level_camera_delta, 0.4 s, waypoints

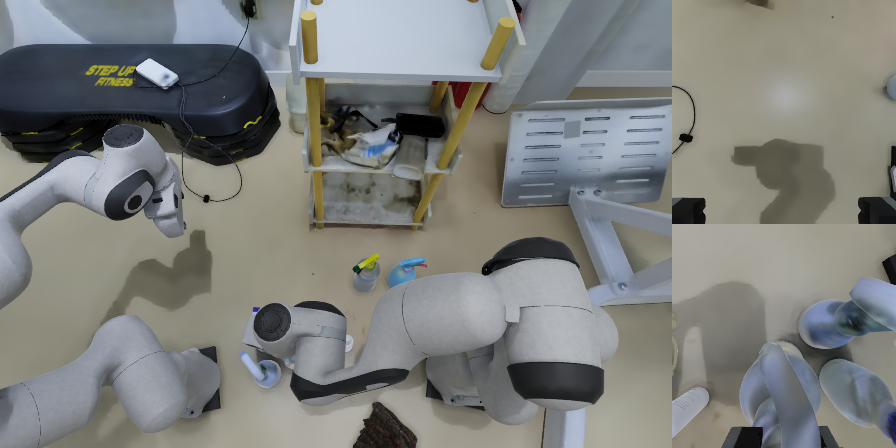R -107 941 140, 1 100 0, -98 1 20, 17. L -390 806 451, 0 100 0, 25 0 -97, 78. Camera 1148, 1 89 46, 100 -1 0

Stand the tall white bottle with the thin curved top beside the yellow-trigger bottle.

R500461500500500500483 L500500500
